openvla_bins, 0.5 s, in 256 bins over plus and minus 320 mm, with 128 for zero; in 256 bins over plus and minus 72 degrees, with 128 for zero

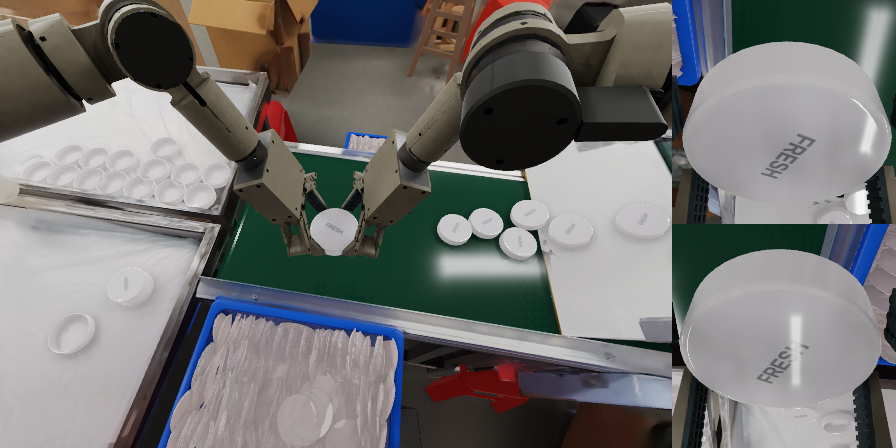R 19 11 473, -37 46 81, -2 87 -50, 75. L -25 11 476, 38 47 79, 3 -87 50, 73. Base. Head 0 60. Camera 637, 0 -50 -87

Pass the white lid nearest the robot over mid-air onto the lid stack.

136 125 123 128 128 128 254 128 128 128 128 128 128 189 128 128 128 128 128
